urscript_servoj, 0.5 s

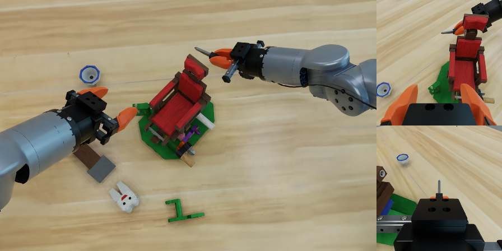R joints 23 120 -65 -16 25 -18, 485 -85 119, 48 67 -56, 81 -59 -2, 12. L joints -42 91 -67 18 3 -1, 351 104 238, 57 -47 -67, -64 -76 -1, 55. Camera 138 1 756, 30 -2 -95, -8 -100 0
servoj([0.4088, 2.0881, -1.1332, -0.2841, 0.4381, -0.3057]) # right
rq_move(222) # right
servoj([-0.7277, 1.5889, -1.1700, 0.3107, 0.0466, -0.0127]) # left
rq_move(99) # left

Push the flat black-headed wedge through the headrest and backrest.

servoj([0.4340, 1.9830, -1.0350, -0.3099, 0.4039, -0.2646]) # right
rq_move(255) # right
servoj([-0.7140, 1.5699, -1.1657, 0.3483, 0.0497, -0.0152]) # left
rq_move(96) # left
